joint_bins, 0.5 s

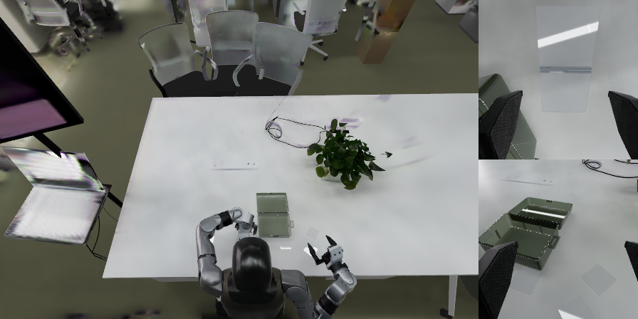R joints 23 -18 -69 -35 30 42 73, 164 -284 181, 90 35 -26, 35 -94 -6, 82. L joints -88 28 -87 18 21 -43 -67, 248 15 43, 0 0 -100, 29 96 0, 69. Camera -89 29 1192, 55 1 -83, 0 -100 -2

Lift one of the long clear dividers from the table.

128 128 128 128 128 128 128 255 132 123 126 136 136 127 135 213
